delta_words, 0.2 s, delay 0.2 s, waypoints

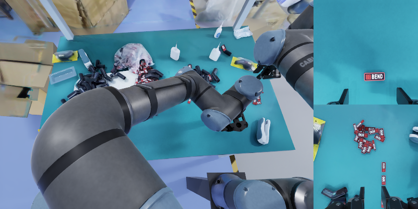R 414 557 369, -1 100 0, 1 0 -100, 28. L 275 725 231, 1 100 0, -97 1 -24, 70. Camera 761, 0 92 39, 100 0 0

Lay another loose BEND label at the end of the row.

R up 1 tipaway 0 close 1 L left 1 down 20 near 14 ccw 2 open 1
